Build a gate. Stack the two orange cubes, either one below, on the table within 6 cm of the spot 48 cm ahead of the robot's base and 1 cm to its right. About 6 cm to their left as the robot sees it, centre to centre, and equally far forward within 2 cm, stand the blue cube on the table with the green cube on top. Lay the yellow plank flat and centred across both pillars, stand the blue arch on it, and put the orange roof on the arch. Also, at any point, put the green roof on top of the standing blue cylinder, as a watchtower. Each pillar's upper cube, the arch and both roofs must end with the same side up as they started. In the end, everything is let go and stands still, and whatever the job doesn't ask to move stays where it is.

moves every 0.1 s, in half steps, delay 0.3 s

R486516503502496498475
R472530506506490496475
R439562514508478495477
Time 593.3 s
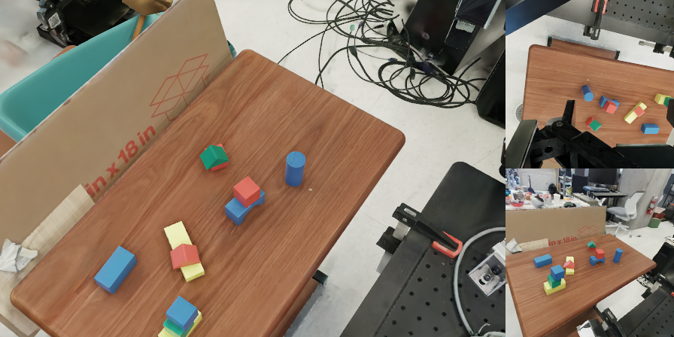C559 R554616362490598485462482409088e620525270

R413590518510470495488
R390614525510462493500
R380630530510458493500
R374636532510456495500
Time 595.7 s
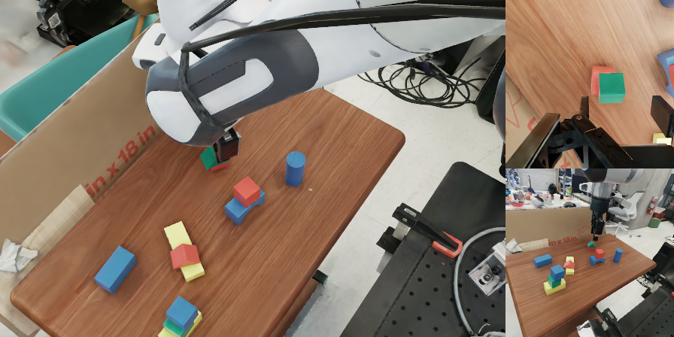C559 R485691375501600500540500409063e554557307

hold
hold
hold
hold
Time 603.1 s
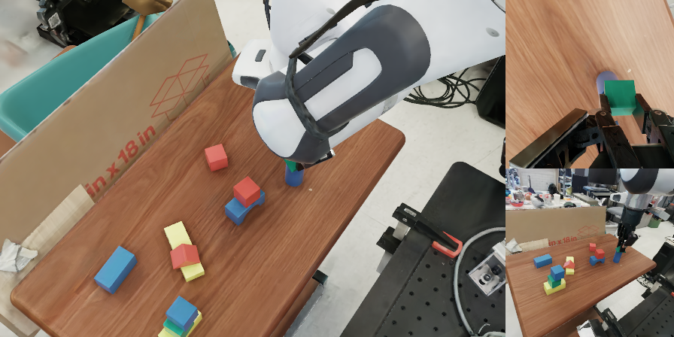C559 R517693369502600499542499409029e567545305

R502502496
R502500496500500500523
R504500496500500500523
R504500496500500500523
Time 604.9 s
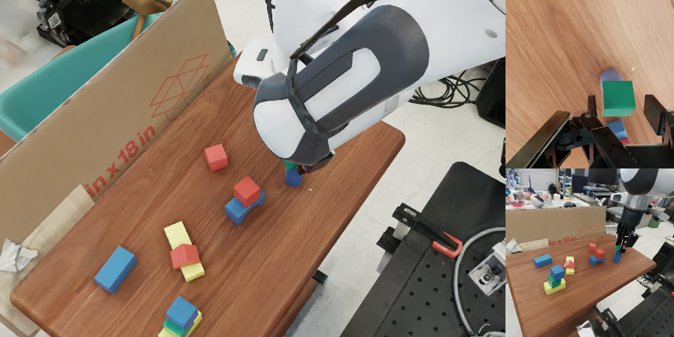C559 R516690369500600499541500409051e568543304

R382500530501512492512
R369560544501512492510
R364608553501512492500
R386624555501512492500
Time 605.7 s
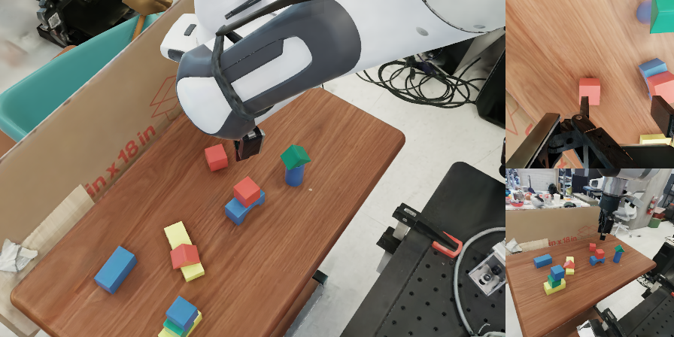C559 R490691375498600500536500407063e558553307

R485508511500506496500
R490504505498506496500
R494506502498506496500
R496510502498504496500
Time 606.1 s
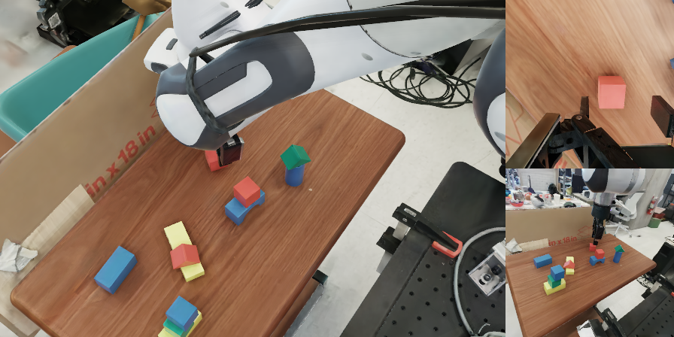C559 R486697378498600500535501406063e553561310

R498512502
R500510502
R502506504
R502500502
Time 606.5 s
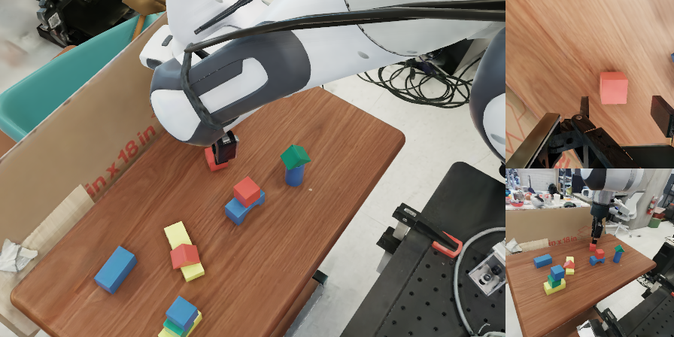C559 R485697378500600499533499406063e552562311

R502496502
R502496500
R502496498
R504496498
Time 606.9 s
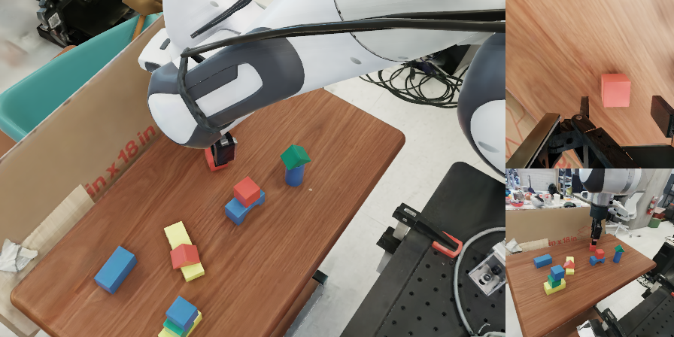C559 R485698378500600499533499405063e552563311

R502496498
R502498498
R502498498
R502498498
R502498498
R502498498
R502498498
R502498498
R502498498
R502498498
R502520498
R502542498500498500500
R502556498
R498564500
R494554506
R487538509
R483524511504498504500
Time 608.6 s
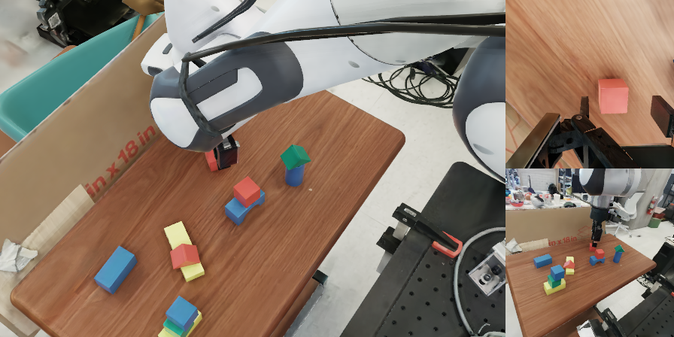C559 R487703377502600498533498405063e551564311

R481514513504498504500
R481512513504498504500
R485512511
R491512507502498502460
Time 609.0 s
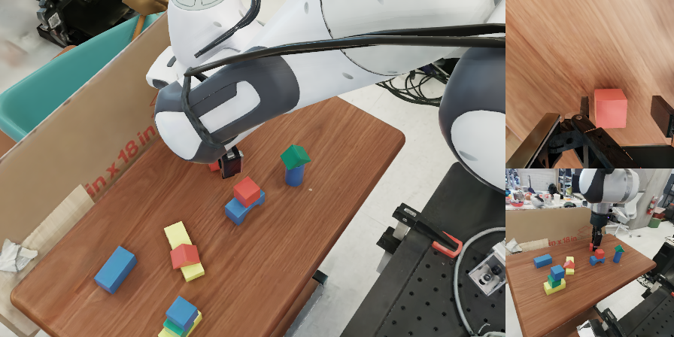C559 R487705377502600499533498406063e550566312

R496510506500498502460
R500506504500498502460
R500500502500498502460
R502496500500500500460
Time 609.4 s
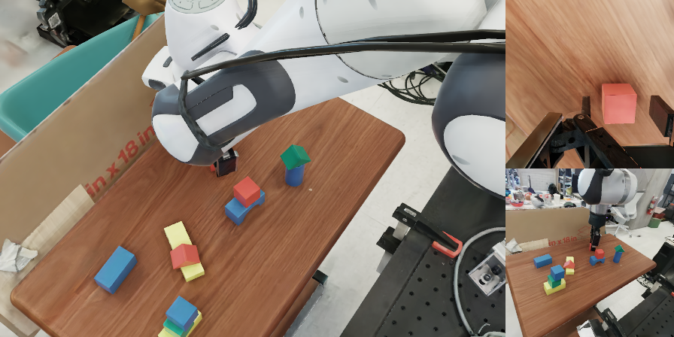C559 R485707378501600500533500406046e549568312

R502496500498500500469
R502496498498500500472
R502496496498500500472
R502496496498500500472
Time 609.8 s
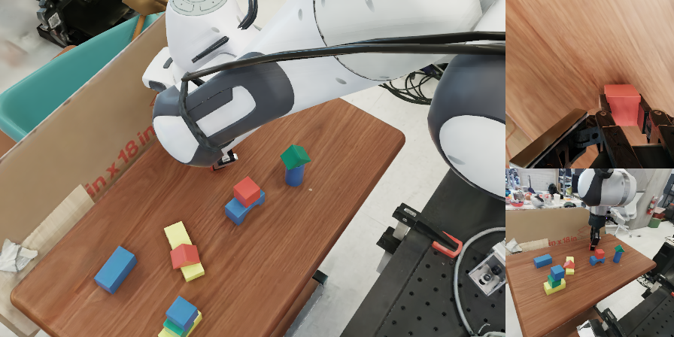C559 R485707378500600500534500406028e549568313

R502496496
R502496496
R502496496
R502496496
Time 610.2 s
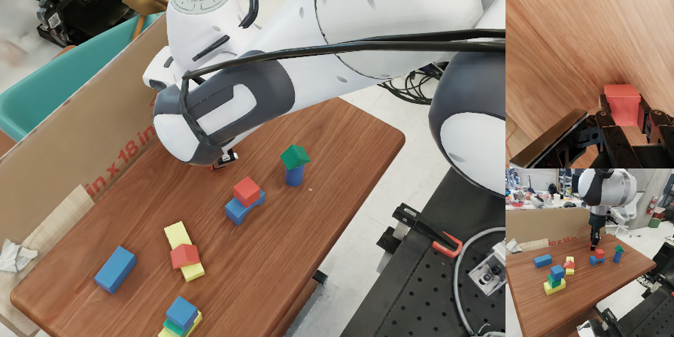C559 R485707378500600500534500406028e550568313

R513466487498500498490
R524436477496500496490
R532396468496496496490
R541366459498490496490
R567366428500476496490
R591376398502464496490
R613412365502454496490
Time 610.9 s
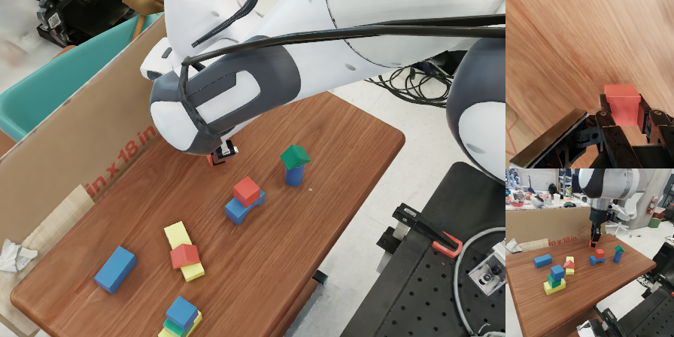C559 R485698377500600498535498406028e553561310

R626440346500450498490
R628478344502446500490
R628508348504446502490
R608552375506452502490
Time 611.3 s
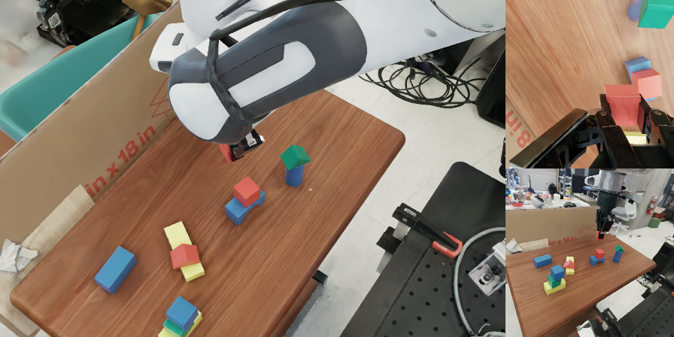C559 R496683363502600497553496416028e563546302

R587588397506460504490
R552598439508472505490
R524596473508482505490
R506568498506490502490
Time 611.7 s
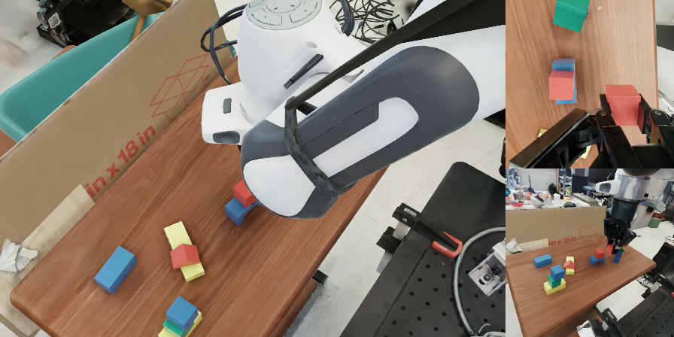C559 R512688343502600497573496431028e571538296

R497542508506496502490
R493520512
R491506513
R491502511
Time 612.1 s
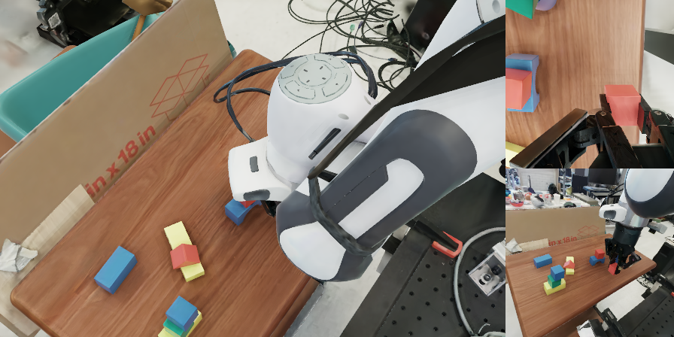C559 R516699338502600498577497437028e568540298

R493502512
R495504508
R500506506
R500506504
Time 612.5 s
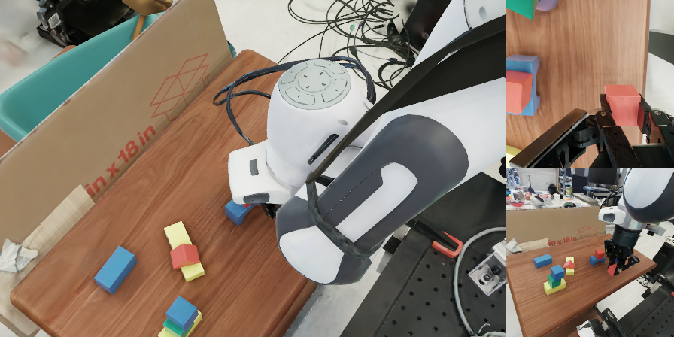C559 R515699339501600499577499437028e567541298

R502504502
hold
hold
hold
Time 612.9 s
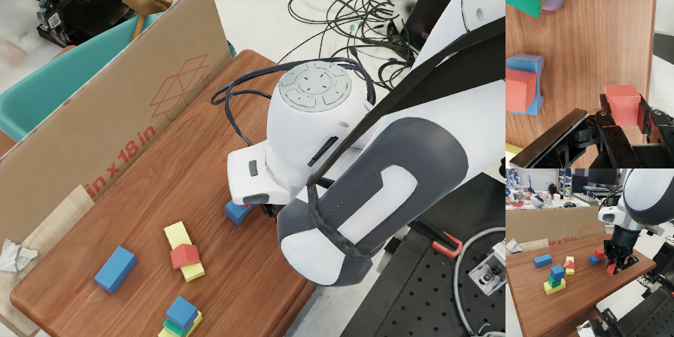C559 R515700339500600500578500438028e566541299

hold
hold
hold
R500518498500498500490
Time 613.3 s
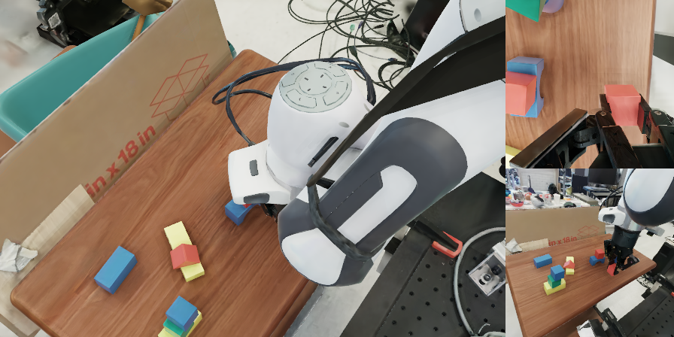C559 R515700340501600500578500437028e566542299

R500536496500494500490
R500546496
R498552496
R496538498
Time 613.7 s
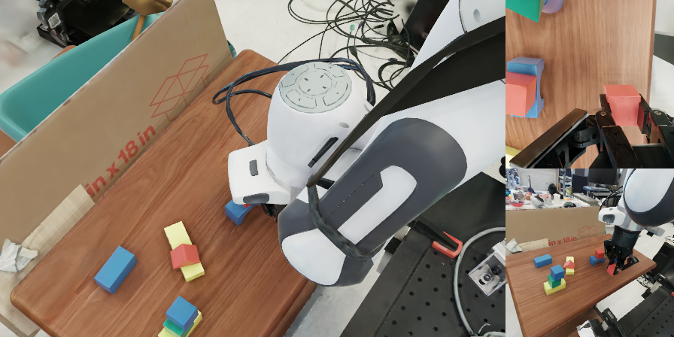C559 R515702339501600501578500437028e565543300

R494522500
R492508499
R494500500
R494498498
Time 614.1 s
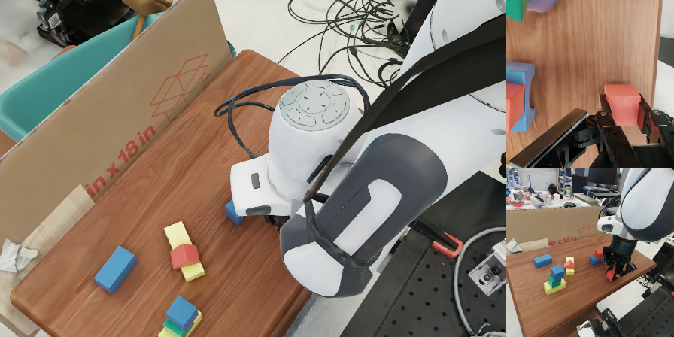C559 R515707339501600501578500437028e562546301

R496500496
R498500496
hold
R502500500498500500523
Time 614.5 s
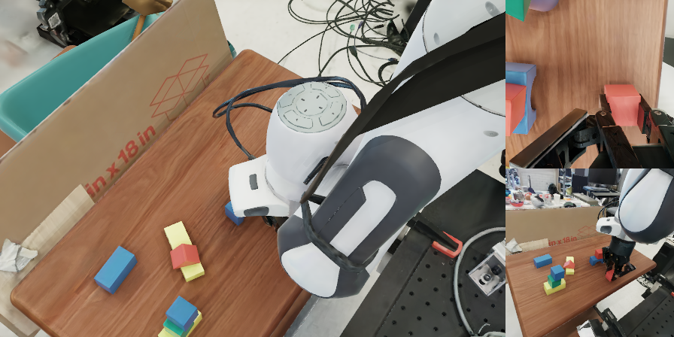C559 R515707339501600501578500438028e561546302

R502500502498500500523
R502500502498500500523
R500500500498500500515
R500500498500502500506
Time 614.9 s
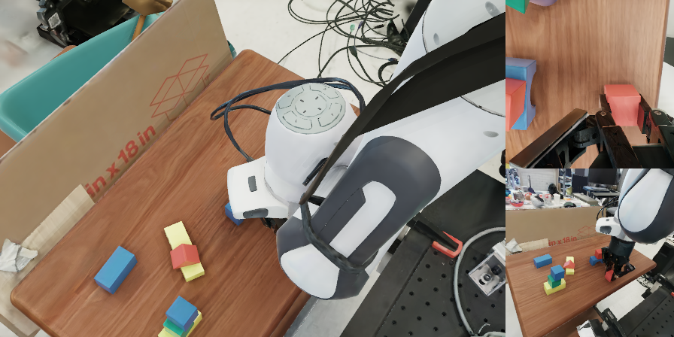C559 R515707339501600501579500439036e562546302

hold
hold
hold
hold
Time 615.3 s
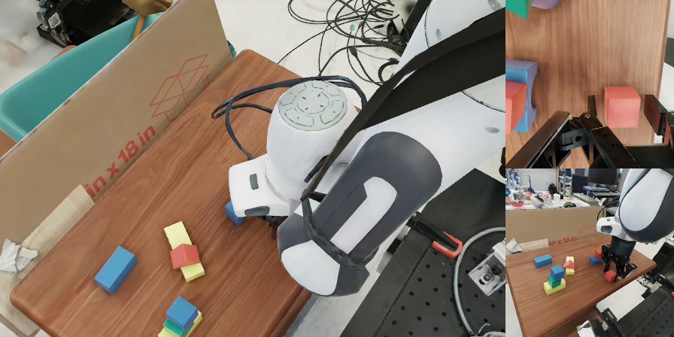C559 R515707339500600500579500439051e562546302

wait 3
R509472491498500498500
R519444485
R519406487496500496500
R519372491
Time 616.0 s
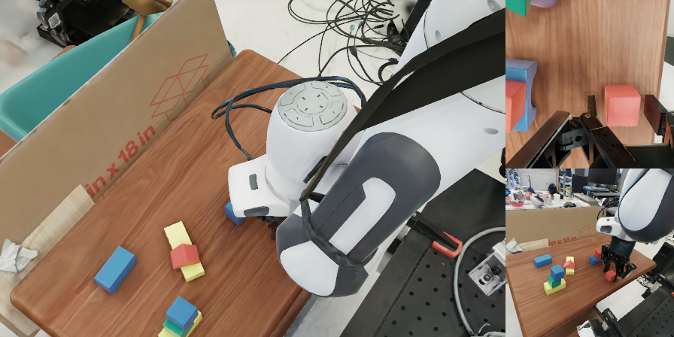C559 R514707339500600500579500439051e563545302

R486372525500512498512
R458388559500522498512
R434430584502528498510
R417472603502530498500
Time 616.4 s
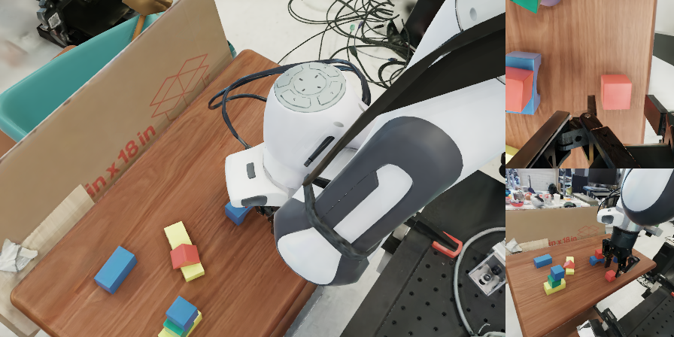C559 R513695339501600499578498438053e567541299

R424512593502526498500
R435542580500520498500
R459546551500514496500
R480536533498508496500
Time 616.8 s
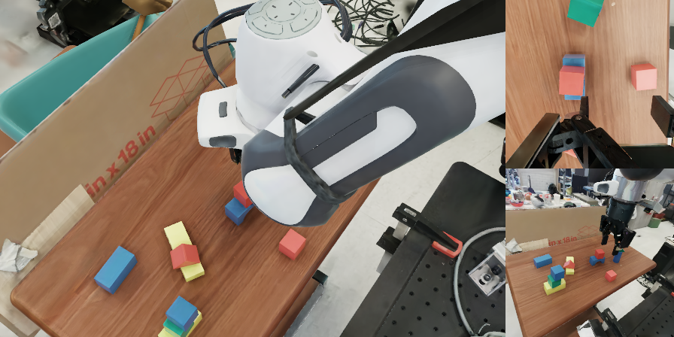C559 R502685352499600500568501427064e568540298

R493520520498504496500
R499504514
R501498512
R503496510
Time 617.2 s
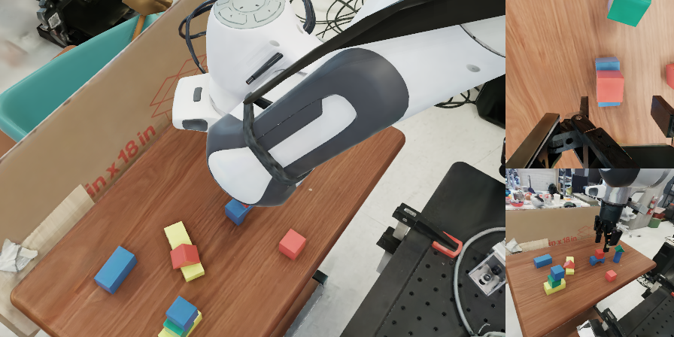C559 R497691356500600500566500425064e563545301

R503498510
R504500506
R504502504
hold
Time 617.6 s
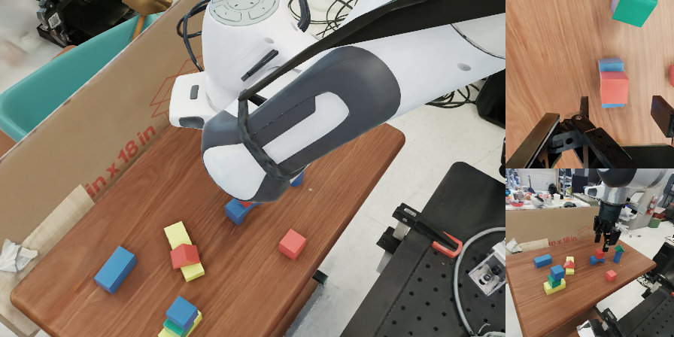C559 R497690357500600500565500424064e563545302

hold
hold
hold
hold
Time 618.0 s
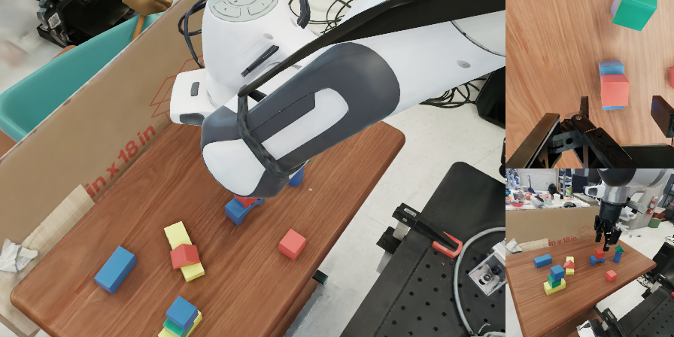C559 R498690358501600499565499424064e563546302

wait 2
R500522500
R500546500
R500558502
R496564504
R492546505
R490526505
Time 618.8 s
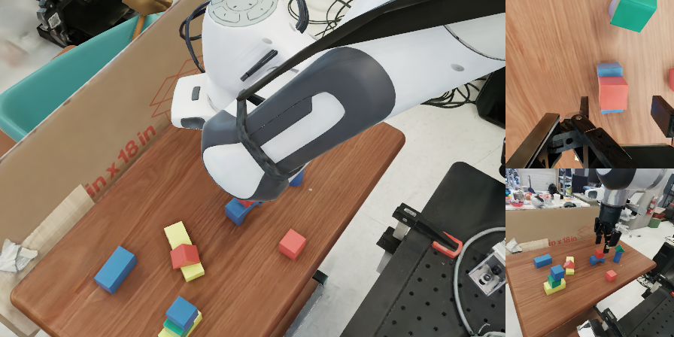C559 R499694357502600499565498424064e561547303

R490510505
R490500503504502506500
R490498503502502506500
R494498500
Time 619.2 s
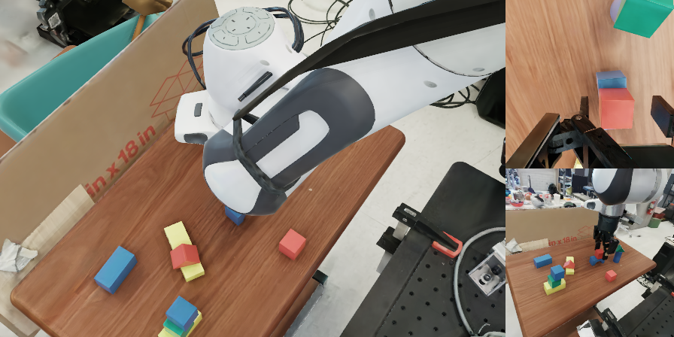C559 R499700357503600499565497424064e559551305

R498500496500500502460
R500500496500500502460
R502500496500500500460
R502500496500500500460
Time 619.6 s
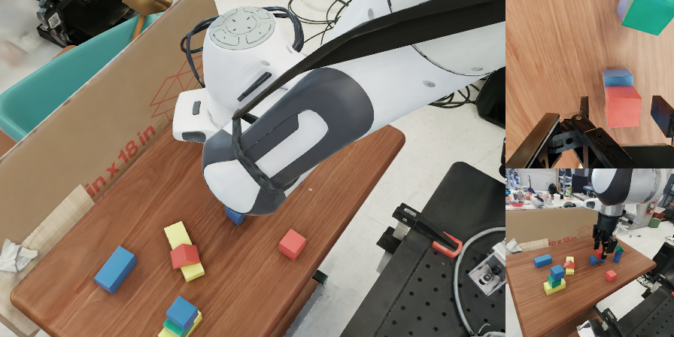C559 R497700358501600500565499424056e559551305

R504500496500500500460
R504500496500500500469
R504500496500500500472
R504500496500500500472
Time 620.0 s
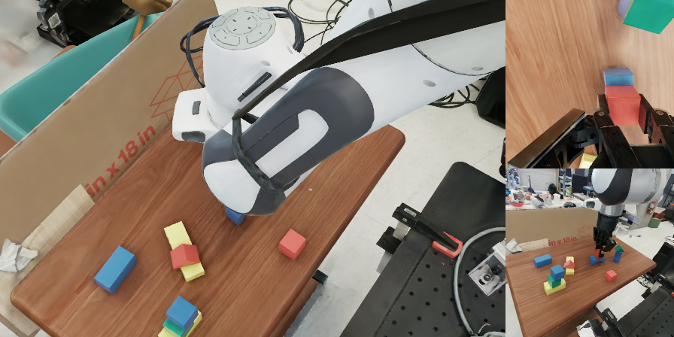C559 R497700358501600500565500424029e559551305

R504500496500500500472
R504500496
R504500496
R504500496
